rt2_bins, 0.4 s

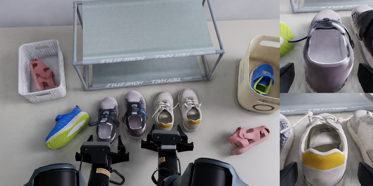R 260 -79 36, 89 -6 -46, -5 -100 2, 77. L 222 124 40, 87 1 -49, 0 -100 -2, 87. Camera 9 8 855, 43 0 -90, 0 -100 0

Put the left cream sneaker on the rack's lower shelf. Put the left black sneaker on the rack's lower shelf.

0 135 128 122 128 128 128 59 134 129 121 128 128 127 29
